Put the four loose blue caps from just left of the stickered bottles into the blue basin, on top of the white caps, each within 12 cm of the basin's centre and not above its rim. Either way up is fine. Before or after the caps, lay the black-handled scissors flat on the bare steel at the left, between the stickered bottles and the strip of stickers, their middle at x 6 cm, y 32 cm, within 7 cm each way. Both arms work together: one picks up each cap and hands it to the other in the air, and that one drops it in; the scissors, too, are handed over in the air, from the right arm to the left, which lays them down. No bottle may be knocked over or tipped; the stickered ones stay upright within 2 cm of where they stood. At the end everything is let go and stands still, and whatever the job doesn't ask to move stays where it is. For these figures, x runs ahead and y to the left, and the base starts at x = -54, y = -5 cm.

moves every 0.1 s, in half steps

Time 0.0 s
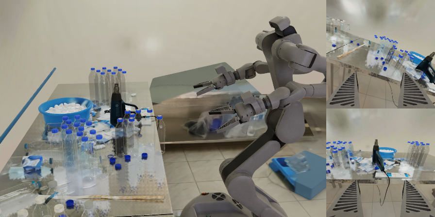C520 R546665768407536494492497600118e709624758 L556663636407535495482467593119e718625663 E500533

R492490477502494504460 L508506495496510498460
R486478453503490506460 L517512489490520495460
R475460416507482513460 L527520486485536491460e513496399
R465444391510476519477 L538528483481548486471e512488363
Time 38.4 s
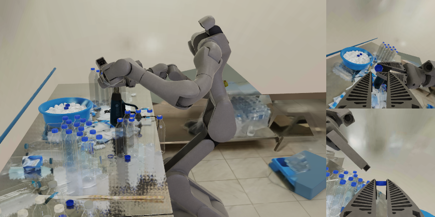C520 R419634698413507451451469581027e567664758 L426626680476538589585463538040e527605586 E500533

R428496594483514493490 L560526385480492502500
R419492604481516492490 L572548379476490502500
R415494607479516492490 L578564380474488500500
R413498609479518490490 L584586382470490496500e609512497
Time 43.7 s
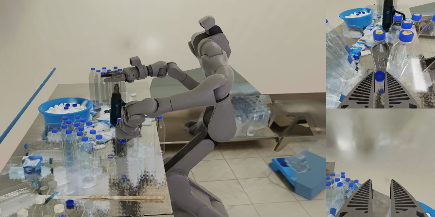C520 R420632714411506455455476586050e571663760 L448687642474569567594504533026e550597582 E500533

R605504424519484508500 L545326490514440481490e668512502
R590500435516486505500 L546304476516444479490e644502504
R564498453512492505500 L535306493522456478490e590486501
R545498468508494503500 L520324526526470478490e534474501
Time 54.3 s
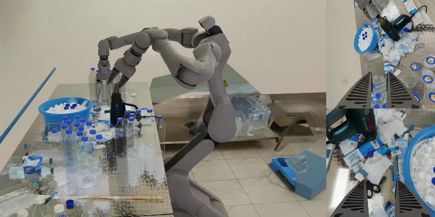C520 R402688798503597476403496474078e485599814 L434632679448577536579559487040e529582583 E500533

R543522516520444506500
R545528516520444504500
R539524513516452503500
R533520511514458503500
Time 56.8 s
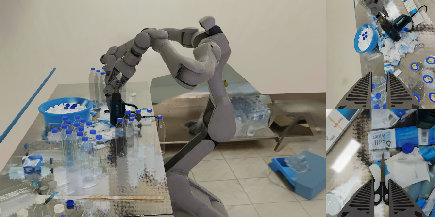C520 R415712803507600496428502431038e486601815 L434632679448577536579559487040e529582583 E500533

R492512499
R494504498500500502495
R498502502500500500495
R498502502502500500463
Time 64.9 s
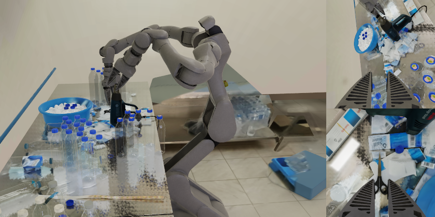C520 R412700803505600496428501430035e487597817 L434632679448577536579559487040e529582583 E500533

R505568506
R508556503
R510542501
R508532501
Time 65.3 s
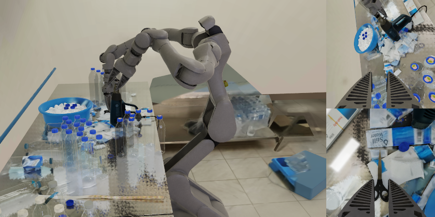C520 R413709803505600496428501430036e485601814 L434632679448577536579559487040e529582583 E500533

R506528502
R506518504
R506508504e500494500
R504504502e500492502
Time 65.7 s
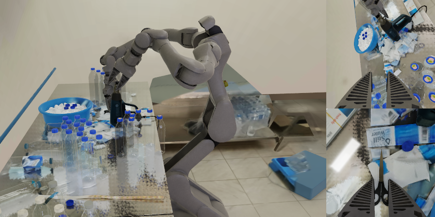C520 R413712803506600496429502430036e485602813 L434632679448577536579559487040e529582583 E500533

hold
hold
R504502502
R502502502
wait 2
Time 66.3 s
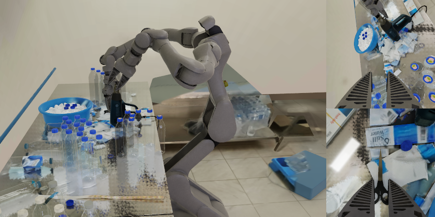C520 R413712803506600496428502430036e484602813 L434632679448577536579559487040e529582583 E500533

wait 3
R502506500500500500493
R502510502500500500493
R502510502
R502508502
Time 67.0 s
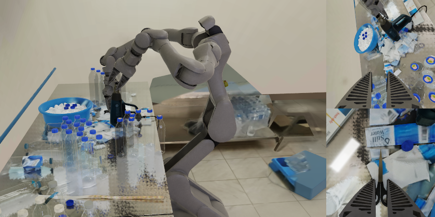C520 R413713803506600496428501430030e484603813 L434632679448577536579559487040e529582583 E500533

R500504502502500500470
R500502504502500500470
R500502504502500500483
R500502504502500500483
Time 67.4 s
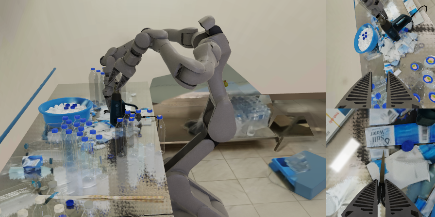C520 R413714803506600496428502430018e484602813 L434632679448577536579559487040e529582583 E500533

R500502504502500500483
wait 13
R500488502
R500476502
R494446496496502502490
R489424489494506503490
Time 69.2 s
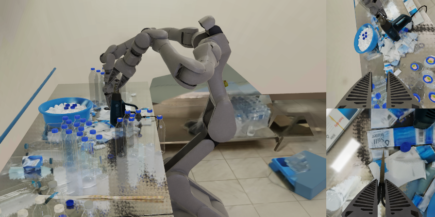C520 R413707803506600496428501431018e486599815 L434632679448577536579559487040e529582583 E500533

R472398470485512509490
R456382452477518512490
R449376440471522516490
R449380434469524515490
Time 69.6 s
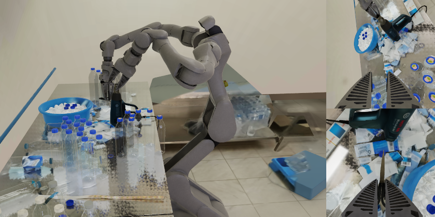C520 R406686793497598479420485442018e490592820 L434632679448577536579559487040e529582583 E500533

R454382424469526513490
R459386416471526514490
R472396401471524512490
R481402390471522512490
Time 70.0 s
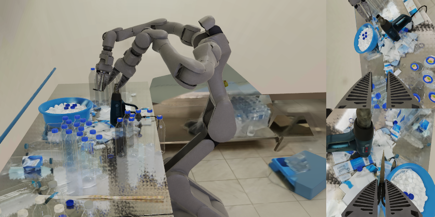C520 R399666775484591461413468462017e496588825 L434632679448577536579559487040e529582583 E500533

R496416381471520510490
R504426376473518510490
R517442371475514508490
R525450368475512508490
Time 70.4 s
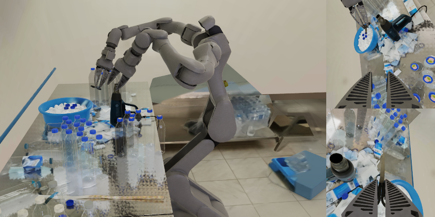C520 R401654750473581448412458480017e503587829 L434632679448577536579559487040e529582583 E500533

R535464366477512508490
R541474367477510508490
R547484367477508510490
R551496370477510510490e506528502
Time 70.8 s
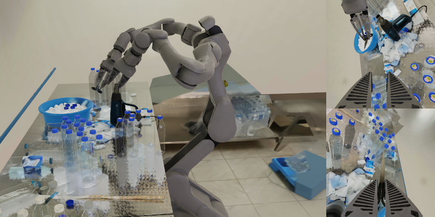C520 R408648723462569438415448495017e505588830 L434632679448577536579559487040e529582583 E500533

R561508373477510508490e500532500
R568524377477508506490
R561516395481506507490
R554512410483504507490
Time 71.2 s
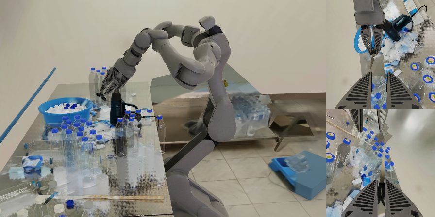C520 R416649702454557432418443508017e504593830 L434632679448577536579559487040e529582583 E500533

R541514437488502505490
R534514457492500501490
R518508477
R511506491
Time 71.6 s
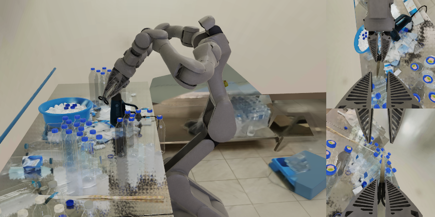C520 R422651693451551429420441513017e502595828 L434632679448577536579559487040e529582583 E500533

R506502497
R504502498
R504502498
R504500498
R504500498
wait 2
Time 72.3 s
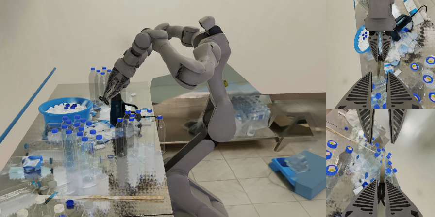C520 R422651693452551429420441512017e502595828 L434632679448577536579559487040e528582583 E500533

hold
L491510507500502498500
L483522513
L470532524500506498500
L463542529500508496500
